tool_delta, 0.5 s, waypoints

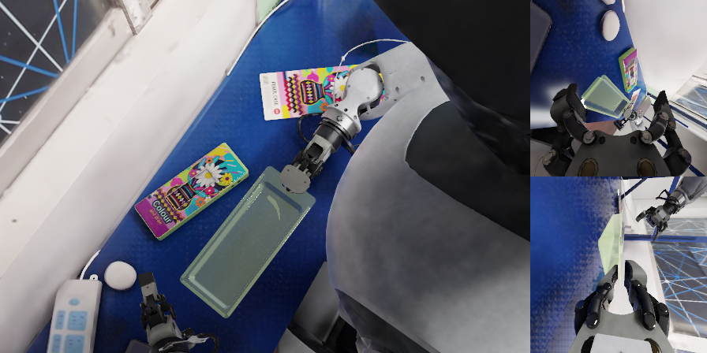R 50 873 277, -60 12 -79, -7 -99 -9, 11. L -172 797 54, -30 71 64, -29 -71 64, 120. Camera 938, 0 95 33, 100 0 0

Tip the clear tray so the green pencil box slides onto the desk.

R499491499508500501555 L500500500500500500501
